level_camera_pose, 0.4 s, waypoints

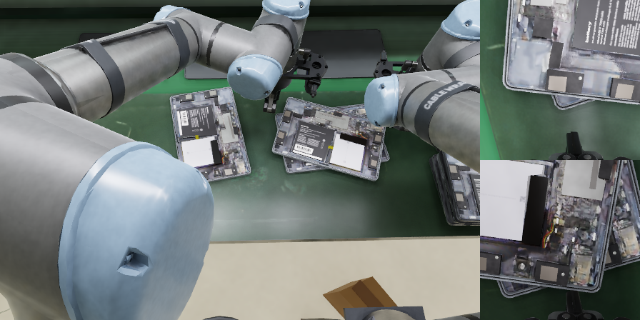R 365 686 406, 0 100 0, 17 0 99, 0. L 78 690 454, 0 100 0, -17 0 -99, 0. Camera 747, 1 91 41, 100 -1 0
R591671352500600500517500599000 L520672363500600500483500401000

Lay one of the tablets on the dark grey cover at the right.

R591671345500600500523500597000 L520672361500600500477500403000
